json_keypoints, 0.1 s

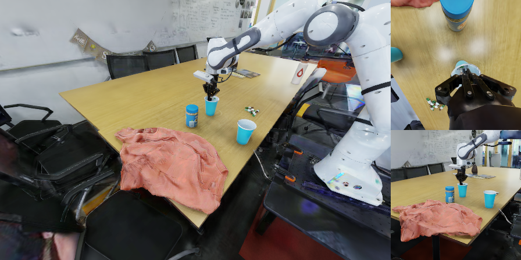R 708 -93 124, -1 3 -100, 97 -23 -1, 9. Camera 257 697 565, 45 -65 -61, -80 -60 4
{"arm": {"points": [709.0, -96.0, 243.7, 694.2, -89.3, 124.0, 722.0, -95.8, 123.6]}}

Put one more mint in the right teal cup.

{"arm": {"points": [713.6, -93.7, 221.7, 692.5, -88.6, 101.9, 733.1, -99.0, 101.6]}}
